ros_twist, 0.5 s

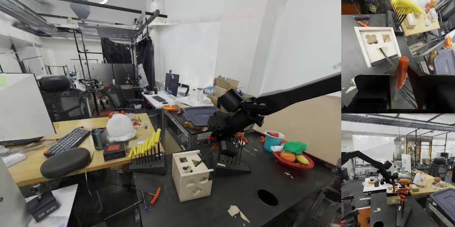R 570 81 243, 61 0 -79, 60 -65 47, 15. Camera 327 526 539, 71 -61 -35, -65 -76 1

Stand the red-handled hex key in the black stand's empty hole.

twist: {linear: {x: -0.019, y: -0.025, z: 0.049}, angular: {x: 0.00, y: 0.00, z: -0.05}}
gripper: {position: 0.000}
